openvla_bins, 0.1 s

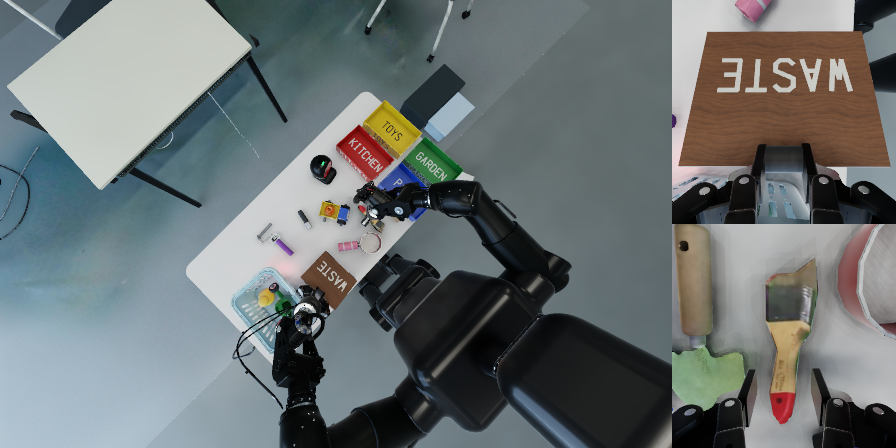R 151 -41 1004, 1 9 100, -66 75 -7, 46. L -61 249 839, 18 -11 98, 73 68 -6, 29. Camera 1047, 0 -10 -100

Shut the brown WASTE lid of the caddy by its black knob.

128 128 128 128 128 128 136 127 130 131 128 128 128 0
